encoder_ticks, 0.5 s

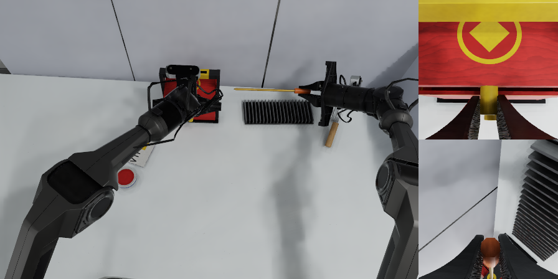R joints -12 141 -113 66 54 22, 594 -266 95, 54 65 -54, -70 0 -71, 14. L joints -35 137 -118 29 49 -47, 530 40 100, 58 3 -81, 1 -100 -2, 14. Camera 11 -37 827, 50 2 -87, 5 -100 0
1909,3652,767,2797,2664,2304,14,1651,3609,703,2379,2603,1510,14

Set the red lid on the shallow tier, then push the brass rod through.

1909,3652,767,2797,2664,2304,0,1645,3596,732,2375,2597,1504,0
